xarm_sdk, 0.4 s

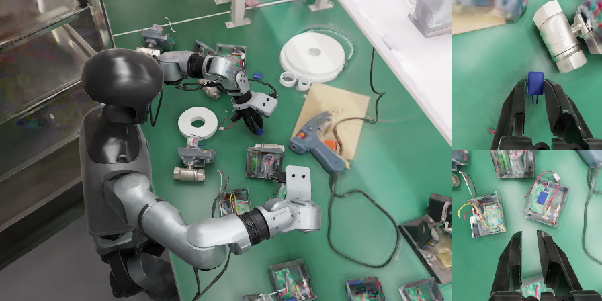R 320 -176 132, 10 58 -81, 94 -32 -12, 15. L 355 110 42, 30 -36 -88, -77 -64 0, 19. Camera 74 -572 972, 15 56 -82, 96 -27 0
right.set_servo_cartesian([320.0, -176.2, 131.9, -171.9, -34.8, 66.6])
right.set_gripper_position(157)
left.set_servo_cartesian([355.0, 110.5, 42.0, -179.8, -27.9, -50.1])
left.set_gripper_position(195)

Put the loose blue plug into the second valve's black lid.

right.set_gripper_position(171)
left.set_servo_cartesian([351.9, 104.3, 75.6, -180.8, -29.3, -50.2])
left.set_gripper_position(0)
